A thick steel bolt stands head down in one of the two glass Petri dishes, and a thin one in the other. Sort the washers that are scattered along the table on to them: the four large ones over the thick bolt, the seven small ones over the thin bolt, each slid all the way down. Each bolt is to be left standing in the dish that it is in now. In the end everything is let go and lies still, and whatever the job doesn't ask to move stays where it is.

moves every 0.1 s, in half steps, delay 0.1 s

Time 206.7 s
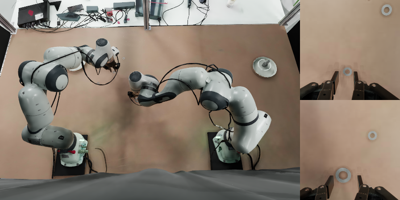C571 R480818365498600500600502504048e579692331 L428820424500600500600500504031e384681342

R494520510 L502514508
R492522509 L501510506
R492518509 L501504503
R494512510
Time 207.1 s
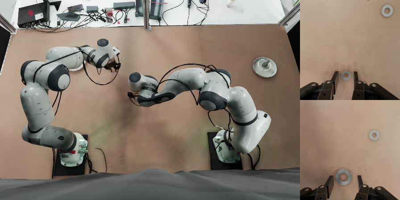C571 R479821365499600500600501504048e578694332 L429822425499600499600501504031e385683343

R494506510
R495502511
R495500511
R496500510
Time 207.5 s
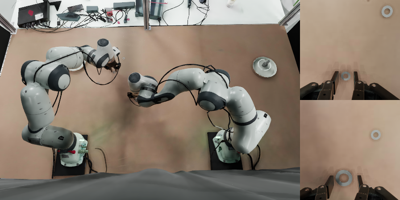C571 R479822365499600500600501504048e577695332 L429822425499600500600501504031e385683344

R497502508
R500502504
hold
hold
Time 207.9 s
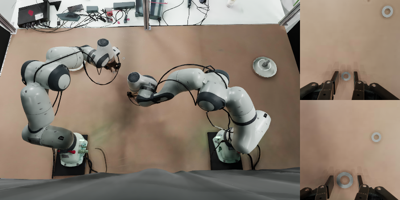C571 R478822367500600501600500503048e577696332 L429823425499600500600501504031e385683343

hold
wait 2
R500504493 L499502494
R499508487 L498506492
R498512485 L498510489
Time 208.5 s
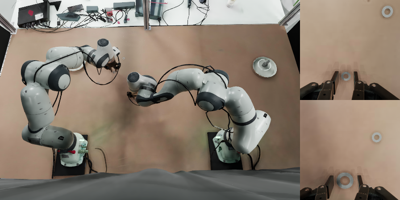C571 R478822366500600501600500503048e576696332 L429823425499600500600501504031e385683343

R499510487 L496510488
R498512492 L498512489
R499514497 L496514491
R500514500 L498514492
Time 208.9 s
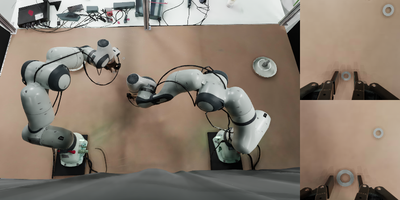C571 R478823364501600500600499504048e576697331 L429823425499600500600501504031e385683343

R499512502 L498514492
R497510501 L500516493
R494508501 L499516494
R493508500 L499514494
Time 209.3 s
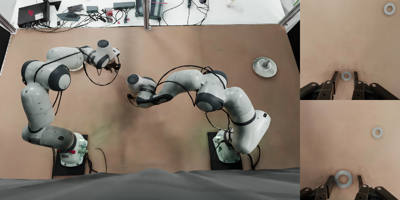C571 R479825364502600500600498504048e575697332 L428824424499600500600501504031e385683344

R493508500 L499512494
R492506502 L500510496
R492506502 L500510496
R492504502 L500508496
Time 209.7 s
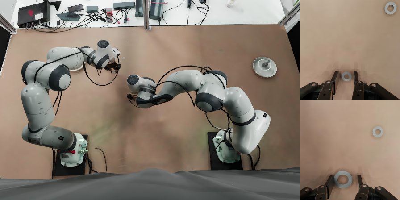C571 R479826364502600500600498504048e575698332 L428824424499600500600501504031e386683344

R492504502 L500508496
R494502501 L500506496
L499504497
hold
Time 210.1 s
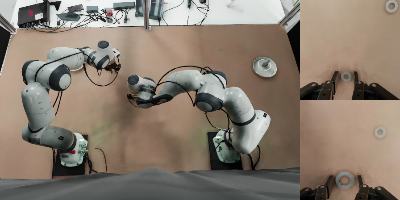C571 R478826365500600501600499503048e575698332 L428825424499600500600501504031e386684344

hold
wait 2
R503498499 L498498499500502500495
R503494499 L498498499500502500495
R503494499500500500460 L498496499500500500489
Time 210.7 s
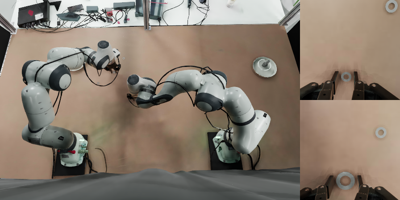C571 R478826365500600501600500503048e575698332 L428825424499600500600501504026e386684344

R503492499500500500460 L499498497500500500494
R503492499500500500460 L499498497500500500474
R507496497498500499464 L500498496500500500479
R507482497498500499464 L500498496500500500481
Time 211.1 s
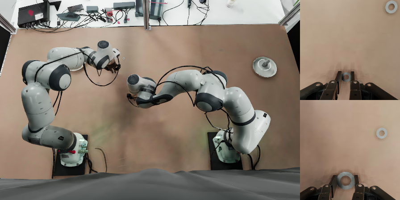C571 R477825365500600501600500503036e575698332 L428825424499600500600501504018e386684344

R507468497498500499464 L500498496500500500482
R527446503 L500494496500500500482
R545426507 L500490496500500500482
R575426512 L500486496
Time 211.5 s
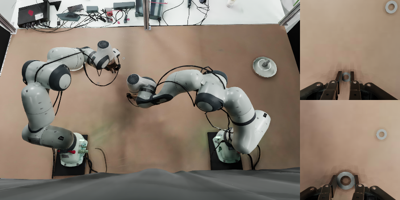C571 R477823366499600502600501503036e576696331 L428825424499600500600501504018e386684344

R603436513 L500482496
R617450510495498497490 L500478496
R622464506494496498490 L499472497
R618472504493494500490 L499466497
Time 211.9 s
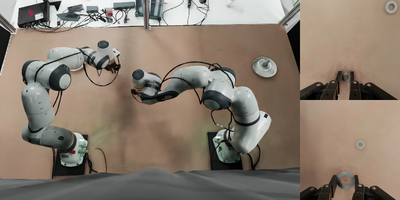C571 R487816371501600503600499501036e582688331 L428825424499600500600501504018e386683344

R617478503492494502490 L498462496
R587480494492496502490 L498464496
R584480494491496504490 L493460496
R584478494492496505490 L489458495
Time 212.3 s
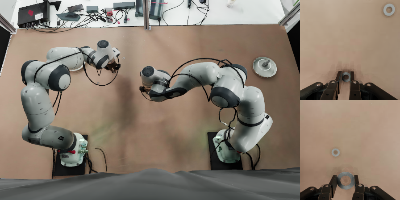C571 R503815375502600503600498502036e590681331 L428823425499600501600501504018e385682343

R594478498492496505490 L486456496
R577478495493496503490 L485460493
R583476496493496503490 L480460494
R587476498493496503490 L474460496
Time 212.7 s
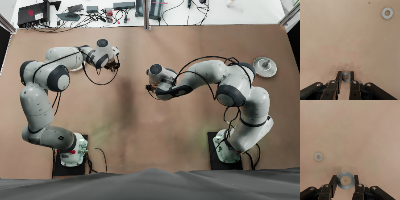C571 R512815378502600503600498502036e595677331 L428821425499600502600501504018e385681342

R596476502493496503490 L471460498
R578478497495498504490 L474464496
R581478499495498504490 L472464496
R584478499495498504490 L470464495495504497490
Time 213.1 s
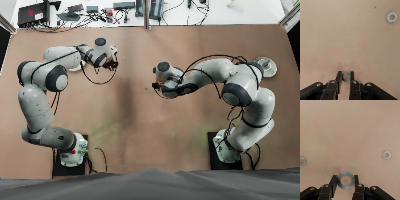C571 R524814381502600502600498502036e601674330 L425819426498600502600502506018e384680341

R595478504495496504490 L466462497495504497490
R577480499495496504490 L472464496495504497490
R582478502495498504490 L472464496495504497490
R584478502495498504490 L472466496495504497490
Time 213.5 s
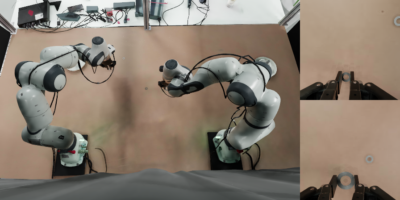C571 R534813384502600502600498502036e606670329 L420817427498600502600502506018e382679340

R594478505497498505490 L469466497495504497490
R576480503 L475468494495504497490
R581480504 L473468494493504496490
R585480504 L470470495493504496490
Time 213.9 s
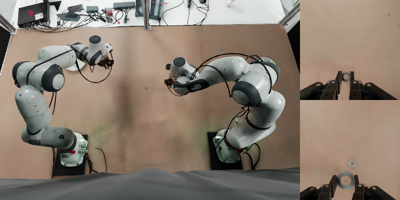C571 R546812387502600501600498502036e611668327 L416816428497600502600503505018e380678340

R594478508 L464468496494504494490
R576480503 L473470497494504494490
R579478506 L472470496496502495490
R582480505 L472470496496502495490
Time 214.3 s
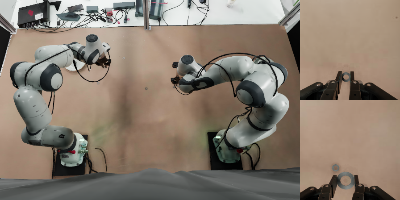C571 R558812390502600501600498502036e615666326 L411815430497600502600503505018e378677340

R587480505 L472470496496504495490
R574480502 L475472494494504494490
R568480501 L477472495494504494490
R558482499 L480474494494502494490
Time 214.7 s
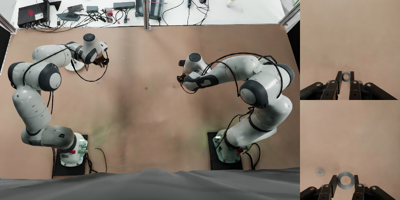C571 R567811393502600501600498502036e618664325 L407814430497600502600503505018e377677339

R552482497 L483474494496502495490
R545484496 L485474493495504497490
R539484494 L488472492495504497490
R533484493 L488472492495504497490
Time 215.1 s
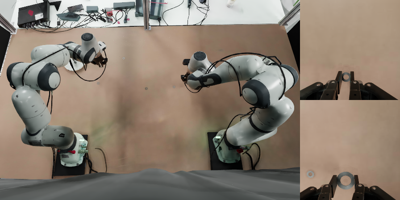C571 R574811395502600501600498502036e620663324 L405814431497600502600503505018e376677339

R530484493 L487474494496504495490
R529484492 L487474494496504495490
R529484492 L487474494496502495490
R529484492 L488476492496502495490
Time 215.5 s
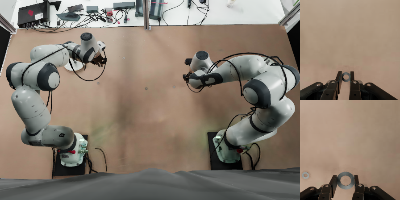C571 R577810396502600501600498502036e621663323 L404813431497600502600503505018e376677339

R523484491 L493476493496502495490
R518484490 L495476492496504495490
R512486489 L496476491496504495490
R510486488 L496476491496504495490
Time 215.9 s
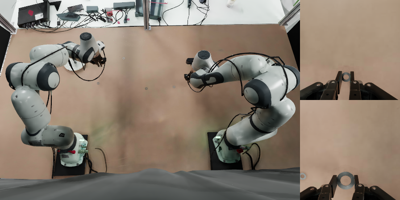C571 R579810396502600501600498502036e621663323 L403813431497600502600503505018e375676339

R510486488 L496476491496504495490
R510486488 L495478492495502497490
R509486489 L497482493
R507488493 L500492496
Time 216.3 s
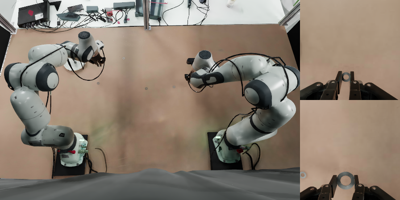C571 R580810395501600500600499503036e622662322 L402811431499600501600501505018e375675338

R502494494 L504500498
R498498496 L506506499
R494502498 L506506502
R494504501 L505504503
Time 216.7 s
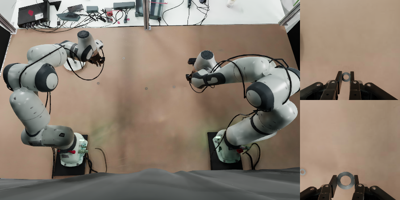C571 R581808394500600501600500503036e623661320 L402810430499600500600501504018e375675337

R496504502 L505504503
R498504503 L504504505
R498504503 L502504504
R498504503 L501504506
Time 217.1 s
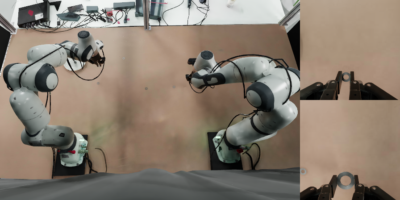C571 R580808394500600501600500503036e623661320 L402810430499600500600501504018e375675337

R498504503 L501504506
R496504502 L501504506
R496504502 L501504506
R526504512 L490502508
R555502521 L479500510
R582500528 L468498513
R570500521 L474498512
R574498518 L473496513
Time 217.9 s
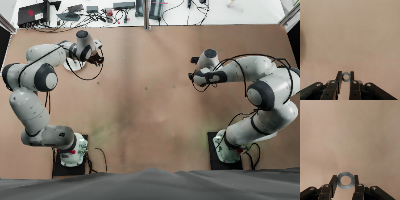C571 R587808397499600500600501503036e624661320 L399810431499600500600501505018e374675337

R576496515 L471496512
R586494517 L468494513
R569492511 L475494510
R573490511 L472494511
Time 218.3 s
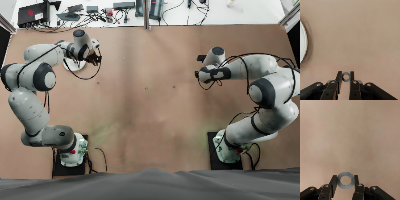C571 R598808401499600500600501503036e627661321 L395809432499600500600501505018e372675337

R575488512 L470494509
R587486515 L466492512
R569486511 L473494509
R572484513 L470494509
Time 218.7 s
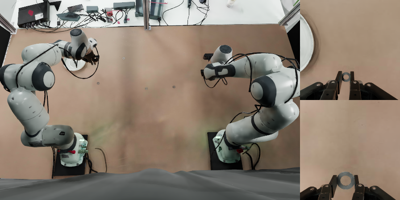C571 R609808404499600500600501503036e629661321 L391808433499600500600501505018e371675337

R574482514 L467492510
R584482520 L464492512
R567482517 L470492509
R571482519 L467492510
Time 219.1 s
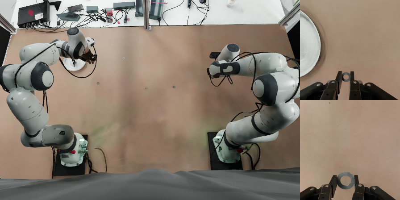C571 R622808407499600501600501503036e632661322 L386808434500600500600500505018e369675337

R574482518 L466494509
R583482522 L462492511
R566486516 L467494510
R569488518 L467494510
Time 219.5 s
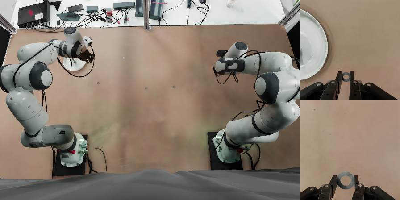C571 R631806410499600502600500503036e634661322 L383807435500600500600500505018e368675337

R573490520 L465494511
R584492525 L462492511
R565496520 L467494510
R570498524 L466494512
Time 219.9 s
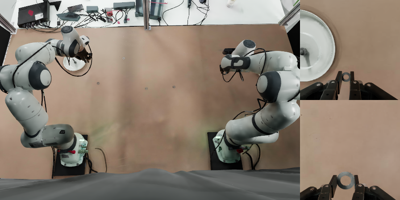C571 R642804412500600502600500503036e637661322 L378806436500600500600500505018e367675337

R572500525 L465494511
R584500528 L461494513
R567500521 L467496510
R570500524 L466496512
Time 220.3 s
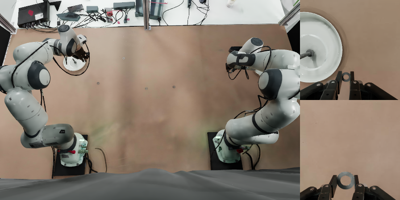C571 R653804415500600502600500503036e639662324 L374805437500600500600500505018e366675337

R574500526 L465496513
R583498529 L461496513
R568498524 L468498513
R572500525 L466498512
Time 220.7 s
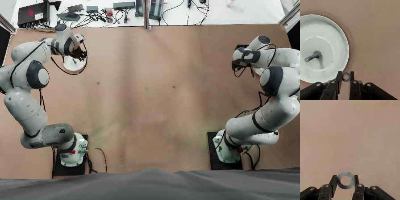C571 R665803419500600502600500503036e643664327 L369804439500600500600500505018e364675337

R575500527 L465498513
R586498529 L460498515
R569498522 L468498513
R572500525 L465498513
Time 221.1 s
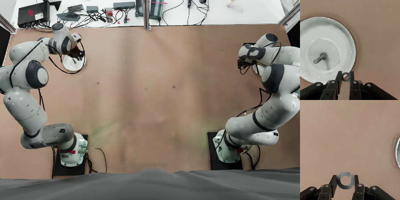C571 R674803422500600502600500503036e645666330 L365804440500600500600500505018e363675337

R575500527 L465498513
R586498529 L461498516
R570498524 L468500513
R574500526 L468500513
